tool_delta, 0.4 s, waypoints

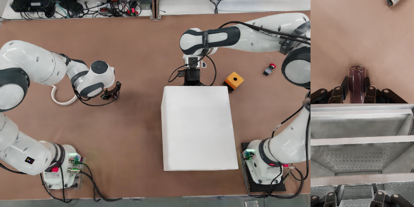R 171 864 330, 2 49 -87, 100 0 3, 50. L -270 1020 447, -7 99 7, 70 0 72, 29. Camera 1038, -2 93 36, 100 2 0

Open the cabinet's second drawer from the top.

R508494497500501500501 L500501500500500500471
